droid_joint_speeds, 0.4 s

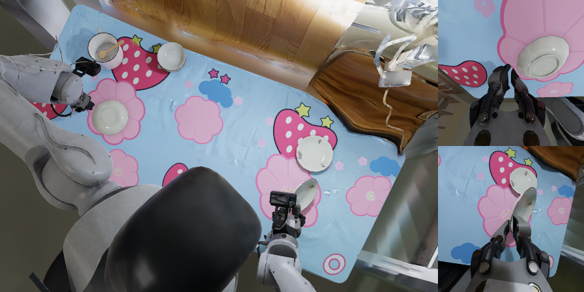R joints -26 -28 -21 -127 -42 43 18, 333 -123 112, 66 37 -66, 62 -75 20, 7. L joints 45 12 16 -107 -19 10 -17, 78 519 40, 1 0 -100, 39 -92 0, 0. Camera 149 -18 1470, 10 11 -99, 74 -67 0

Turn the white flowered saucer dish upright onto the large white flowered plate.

[0.20, -0.54, 0.04, 0.35, -0.53, -0.11, 0.89, 1.00, 0.00, 0.00, 0.00, 0.00, 0.00, 0.00, 0.00, 1.00]
